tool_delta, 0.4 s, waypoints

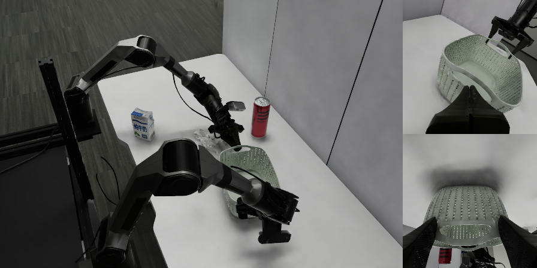R 148 827 631, -9 79 61, -99 0 -14, 79. L 109 827 863, 42 31 -85, -73 -45 -52, 0. Camera 912, 0 67 75, 100 0 0

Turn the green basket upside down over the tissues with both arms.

R471516508493494497501 L498532512492497502500
